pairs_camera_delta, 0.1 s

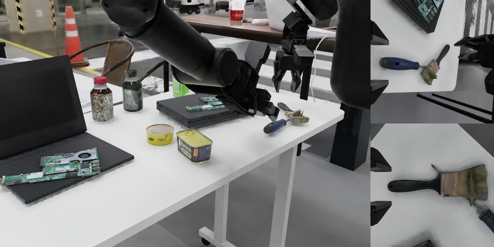R 328 -117 1201, -1 85 52, -100 1 -5, 45. L 207 -26 967, 47 30 83, 82 20 -54, 53. Camera 413, 0 -93 -37

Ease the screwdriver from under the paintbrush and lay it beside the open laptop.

R: position x=+0 y=+0 z=+0 grip=-1 | L: position x=+5 y=+1 z=+8 rotation rx=+0.6 ry=+1.2 rz=+0.6 grip=-1
